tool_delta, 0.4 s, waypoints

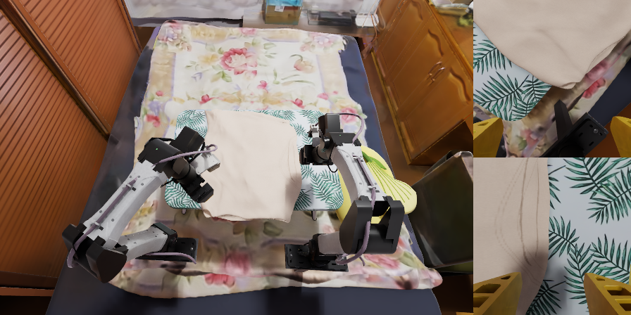R 277 784 443, -1 94 34, 100 0 1, 49. L -123 726 319, 20 97 13, 64 -4 -77, 87. Camera 1198, 0 87 50, 100 0 0

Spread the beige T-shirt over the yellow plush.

R496491527499496500494 L491471476506502487507
